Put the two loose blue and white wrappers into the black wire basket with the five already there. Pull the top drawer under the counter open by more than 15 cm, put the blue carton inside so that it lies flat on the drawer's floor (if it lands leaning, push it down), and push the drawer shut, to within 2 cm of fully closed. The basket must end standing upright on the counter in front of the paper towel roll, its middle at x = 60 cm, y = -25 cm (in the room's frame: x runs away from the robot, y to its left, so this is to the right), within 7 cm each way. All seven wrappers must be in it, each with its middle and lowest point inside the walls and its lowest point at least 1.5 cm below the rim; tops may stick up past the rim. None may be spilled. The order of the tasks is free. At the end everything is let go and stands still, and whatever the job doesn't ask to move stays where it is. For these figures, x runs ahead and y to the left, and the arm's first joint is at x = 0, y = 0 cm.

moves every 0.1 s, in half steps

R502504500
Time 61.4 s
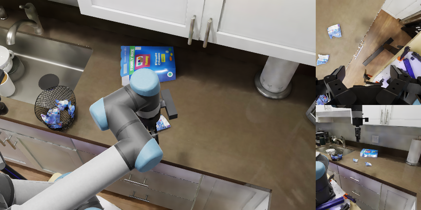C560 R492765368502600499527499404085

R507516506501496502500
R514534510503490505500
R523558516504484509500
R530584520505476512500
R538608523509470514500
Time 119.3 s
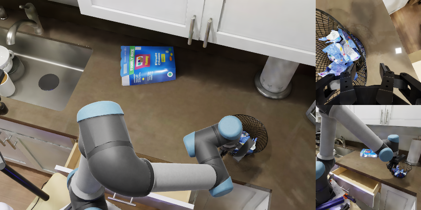C560 R568826380515597516433522429047

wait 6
R493452494
R485408486
R480402487515504497509
R479412487530508497509
R480434491542512496519
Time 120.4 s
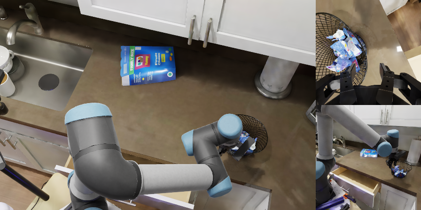C560 R566816379516596521432526431050

R479452495552514496519
R480464497559516496521
R480470497561516496520
R480472499563516495521
R480474499563516495519
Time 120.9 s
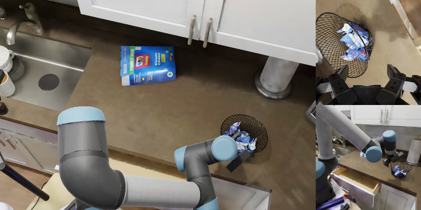C560 R563811379520586547428545448075

R484480498548512495511
R490484498533508498510
R495490497519504498500
R497494497509502498500
R499496498
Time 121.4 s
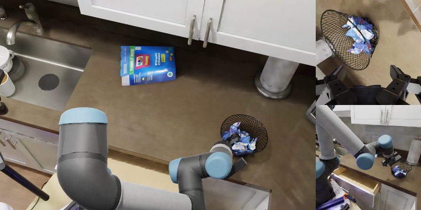C560 R561809379523577560427554459085

hold
hold
hold
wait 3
R503500503500502502500
R508500516501502506500
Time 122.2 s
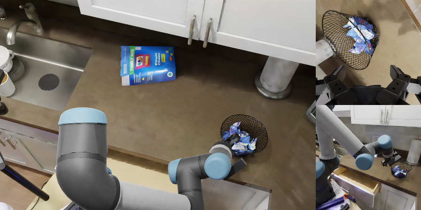C560 R561809378524576560427555460085

R518498537500504510500
R525498566498506516500
R534498597497508522500
R539498629495510528500
R539500664494512532500
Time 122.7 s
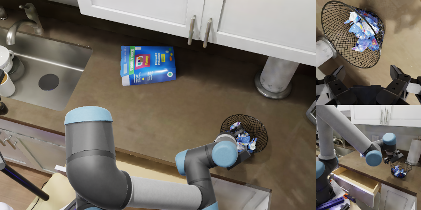C560 R565808389519578559421548462085

R533502697492514535500
R522506732489518536500
R504512762487520538500
R496512711489516530500
R477518731489518530500
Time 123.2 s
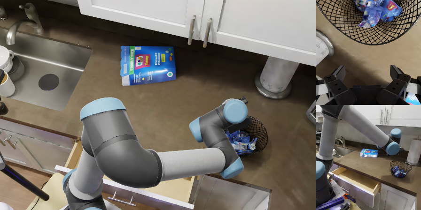C560 R569808421510584554411531468085

R451524752487520530500
R455522703488516524500
R429528732486518523500
R401536754486520523500
R413532705488516518500
